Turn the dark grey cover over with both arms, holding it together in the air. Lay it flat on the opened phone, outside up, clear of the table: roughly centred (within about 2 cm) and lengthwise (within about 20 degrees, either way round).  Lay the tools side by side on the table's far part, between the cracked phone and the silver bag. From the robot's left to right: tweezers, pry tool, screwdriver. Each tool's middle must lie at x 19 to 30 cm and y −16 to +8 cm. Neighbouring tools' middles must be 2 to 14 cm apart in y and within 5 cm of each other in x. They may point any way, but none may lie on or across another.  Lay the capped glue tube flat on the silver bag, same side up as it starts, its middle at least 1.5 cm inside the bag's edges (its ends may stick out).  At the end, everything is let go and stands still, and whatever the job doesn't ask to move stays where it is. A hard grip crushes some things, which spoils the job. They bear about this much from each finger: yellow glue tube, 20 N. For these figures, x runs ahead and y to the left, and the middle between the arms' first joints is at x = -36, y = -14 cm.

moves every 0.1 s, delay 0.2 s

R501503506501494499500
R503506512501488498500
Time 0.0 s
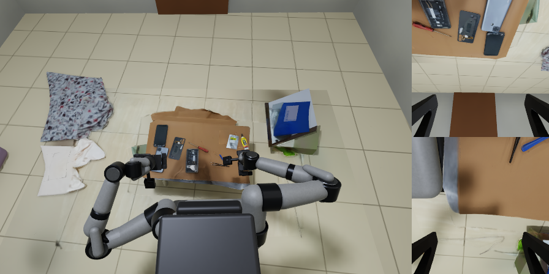C561 R541775357500600501500499600088e595688303 L434728354500581559400500500089e392722266

R505509519502482497500
R506510524503478497500
R507512525503476497492e495497508
R507512525503477496492e494499509
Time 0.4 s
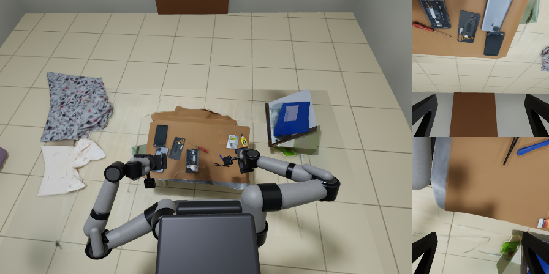C561 R542779364502600504476496597088e594688305 L434728354500581559400500500089e392722266

R506510528504476496490
R504509529504476497495
R505511528504476497491
R505512527504476497494
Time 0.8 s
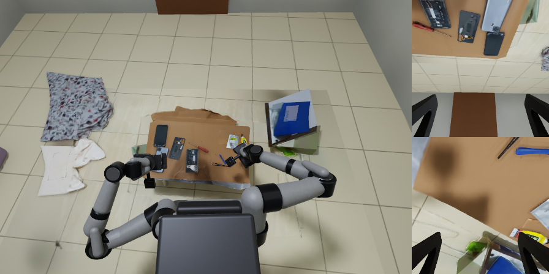C561 R544783373504600508448495585078e593689308 L434728354500581559400500500089e392722266

R504513526503476497491
R503513527503476497494
R503512528504476498491
R502514526503476498494
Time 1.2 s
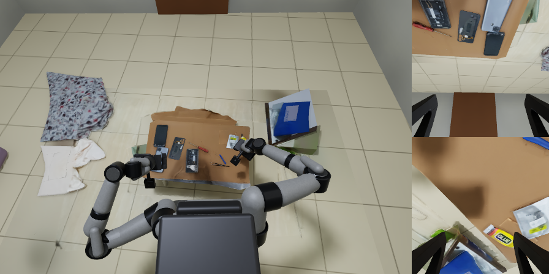C561 R547788385505599515419495559066e590693314 L434728354500581559400500500089e392722266

R503514525503476497491
R501514526503475498494
R500513526503475498491
R501514526503476498494
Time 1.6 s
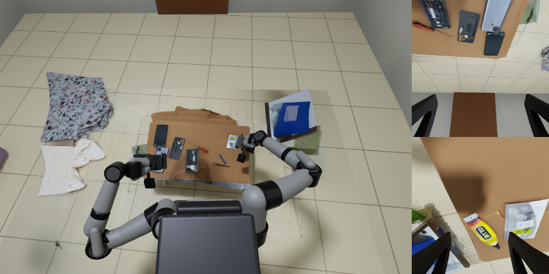C561 R549792395503598520405497532058e586698320 L434728354500581559400500500089e392722266

R500514523503478498495
R500513521502479498500
R499511517501485499500
R498509515501491500500
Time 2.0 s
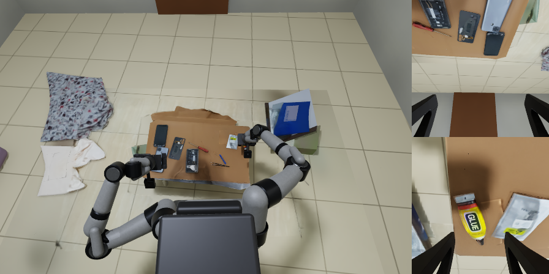C561 R551797406499597525400500495051e580704328 L434728354500581559400500500089e392722266

R498506508501496500500
R499504502
hold
hold
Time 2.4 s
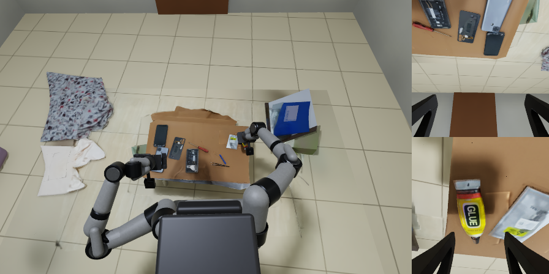C561 R550799410498597526401501488051e575707331 L434728354500581559400500500089e392722266

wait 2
R503507501500498500500
R505512503500497500500
R506514502
R502512500499498501500
R500509501
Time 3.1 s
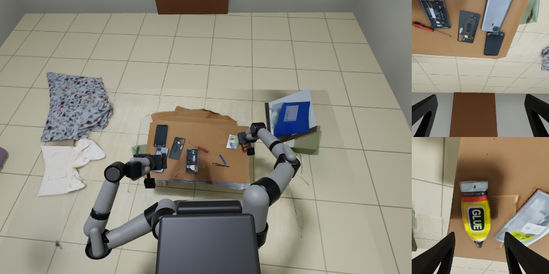C561 R552802411498597526401501485051e574709332 L434728354500581559400500500089e392722266

R500507501500498500500
R500507501
R500506500
R500506500
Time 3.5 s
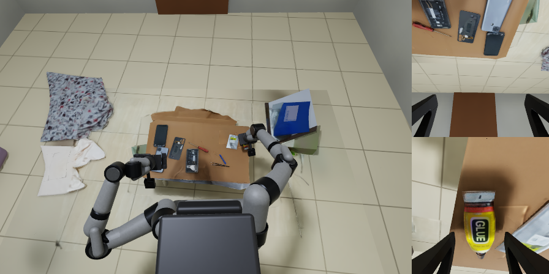C561 R553805411497597525401501483051e572711333 L434728354500581559400500500089e392722266

R500505501
R499505501
R499503501
R499502501
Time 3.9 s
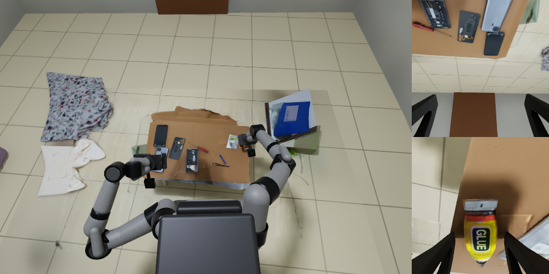C561 R553807411497597525401501483051e571712333 L434728354500581559400500500089e392722266

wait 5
R499502500
R499502500500499500495
R499502500500499500495
R499501500500500500495
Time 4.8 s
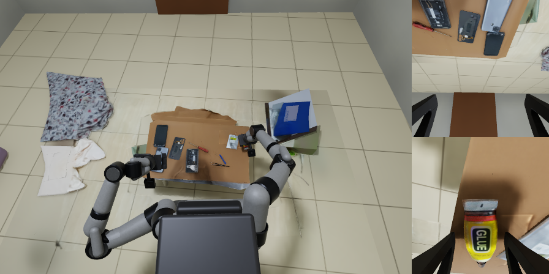C561 R553807411497597525402501483050e571712333 L434728354500581559400500500089e392722266

R500501500500500500495
R501501500500500500495
R501501499500500500495
R502501499500500500495
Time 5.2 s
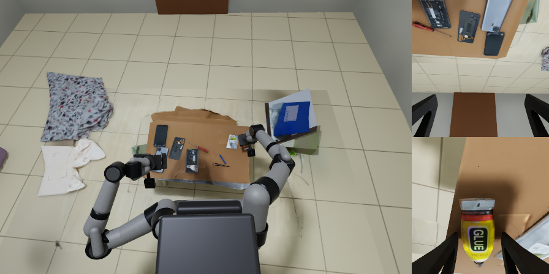C561 R552807411496597525402500482043e571712334 L434728354500581559400500500089e392722266

R502501499500500500495
R501501499500500500495
R501501499500500500495
R500501499500500500495
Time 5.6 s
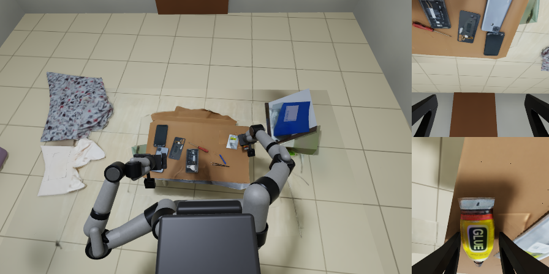C561 R552807411495597525402500482038e571712334 L434728354500581559400500500089e392722266

R501501499500500500495
R501500499499500500495
R501500500499500500495
hold
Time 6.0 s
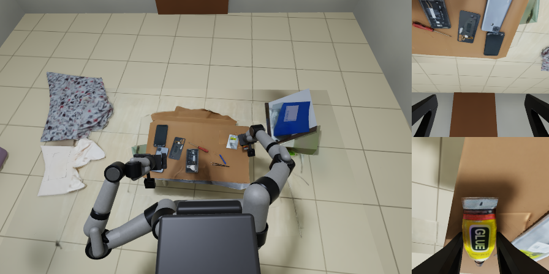C561 R552807412495597525402500482034e571712334 L434728354500581559400500500089e392722266

hold
R501500500500500499508
hold
hold
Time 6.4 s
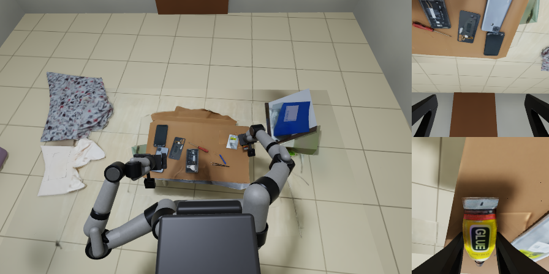C561 R552807412495597525402500482033e571712334 L434728354500581559400500500089e392722266

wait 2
R499490500500503499500
R497479500500505499500
R489472501500511500500
R485468505501515499500
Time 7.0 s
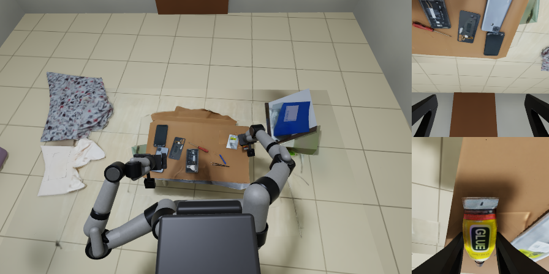C561 R552807411496597525401500485033e572712333 L434728354500581559400500500089e392722266

R475478507502517500500
R471490506501516500500
R479497503500510500500
R481504500500508500500
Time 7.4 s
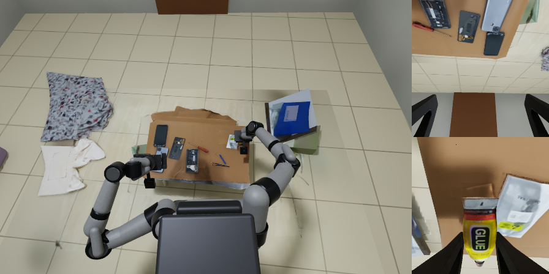C561 R545799412502597525400501506033e574708332 L434728354500581559400500500089e392722266

R483507501500509500500
R484510499499509500500
R484507499500506501500
R491505500500503501500
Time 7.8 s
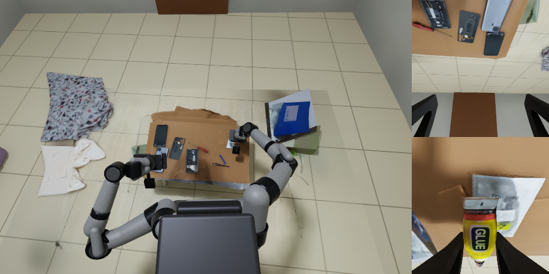C561 R538801413507597525402501521033e572711333 L434728354500581559400500500089e392722266

R494505500
R496504501
R494503501500501500500
R496502503
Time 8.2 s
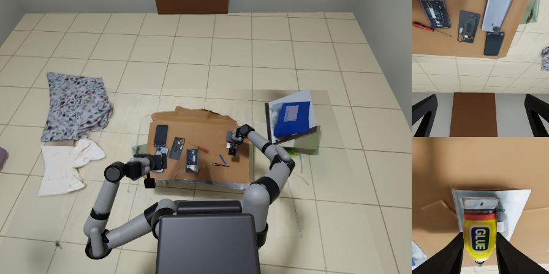C561 R536805412507597524403501524033e571713333 L434728354500581559400500500089e392722266

R497503503
R498503502
R497501502
R498500502501501500519
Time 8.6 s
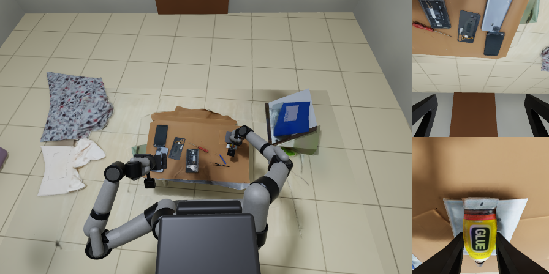C561 R535806412507597524403501525033e570714334 L434728354500581559400500500089e392722266

R498500502501501500519
R498499500500500500513
R498499500
R498499500
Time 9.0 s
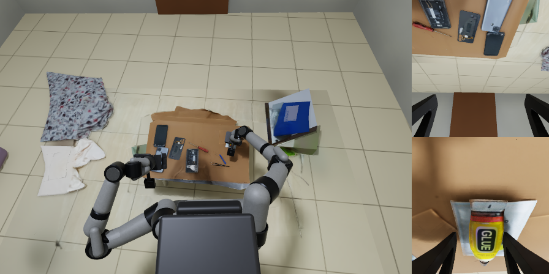C561 R536807413508597525403501526048e570714334 L434728354500581559400500500089e392722266

R498499500
R498499500
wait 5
R499493501
R497487501
R497480499
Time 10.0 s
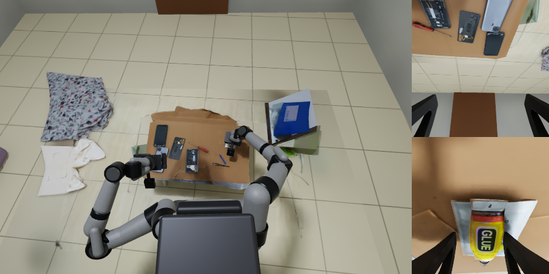C561 R535807412508597524403501525048e570714334 L434728354500581559400500500089e392722266

R501473499
R497478481
R490486463
R489496460502491500496
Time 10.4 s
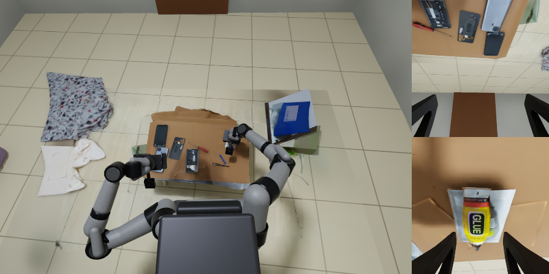C561 R532799411507597524403501525048e572711333 L434728354500581559400500500089e392722266

R494502469505482501500
R498503477507477501495
R496500478507477500495
R492500477506476501495
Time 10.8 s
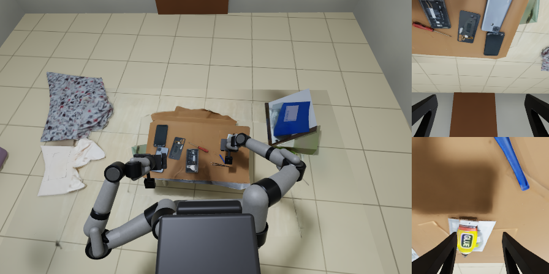C561 R526798396502596529400499508046e579706327 L434728354500581559400500500089e392722266

R491500477506476501495
R494500478506478501495
R493500479506479501495
R495500483504485501495
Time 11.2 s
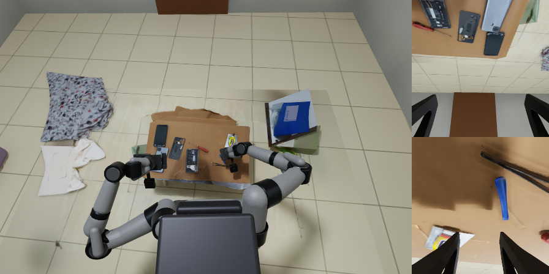C561 R522799387490593536403499474040e583704323 L434728354500581559400500500089e392722266

R496500486503491501495
R498499494502496500495
R500498499
R501498502
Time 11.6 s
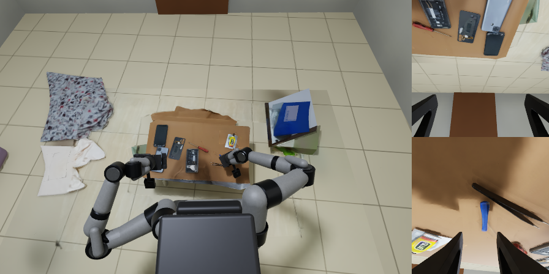C561 R519800379483591537410501456034e585702320 L434728354500581559400500500089e392722266

R501498502
R501498502
R501498502
hold
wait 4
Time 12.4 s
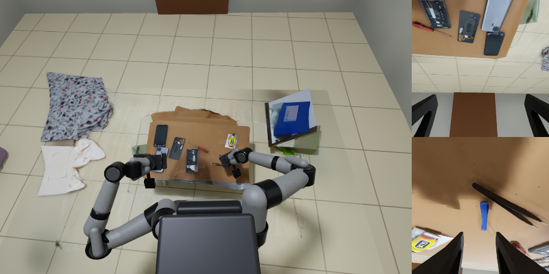C561 R520799380483591538410501456033e585702320 L434728354500581559400500500089e392722266

R499506502500499501500
R498512503
R498513503
R494512499499499501500
R495510499
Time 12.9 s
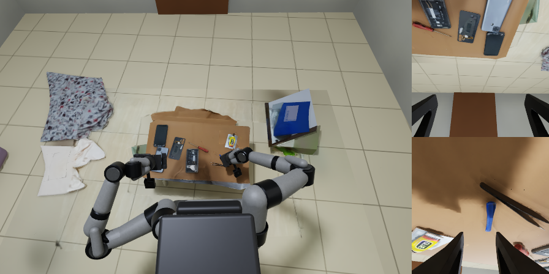C561 R520802381482591538411502455033e584703321 L434728354500581559400500500089e392722266

R498509500
R498508499499499500500
R497507499
R497507499
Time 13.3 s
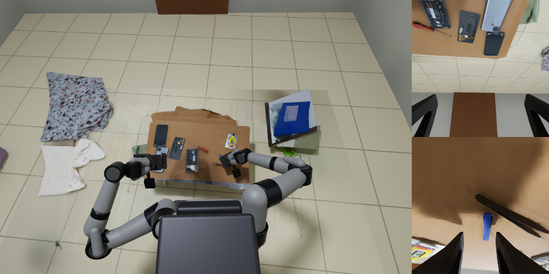C561 R520805382482591538411501454033e584705322 L434728354500581559400500500089e392722266

R497508498
R498507498
R498505498
R498503499
